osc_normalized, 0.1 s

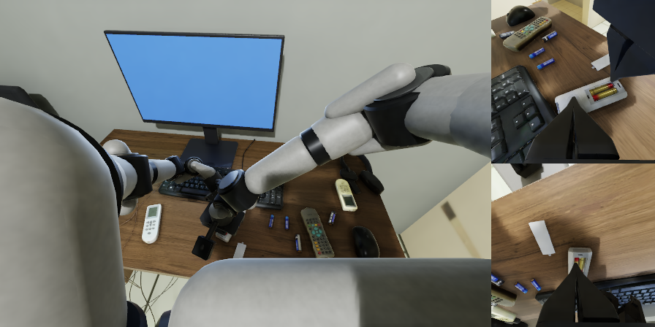R 329 123 45, 5 -1 -100, 42 91 1, 0. L 403 102 32, -56 -56 -61, -68 73 -5, 0. Base. Camera 63 61 597, 70 1 -72, 0 -100 -1

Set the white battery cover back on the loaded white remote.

[-0.086, -0.045, 0.000, 0.001, 0.018, 0.042, 1.00, 0.000, 0.000, 0.000, 0.000, 0.000, 0.000, 1.00, 0.000, 0.000, 0.000]
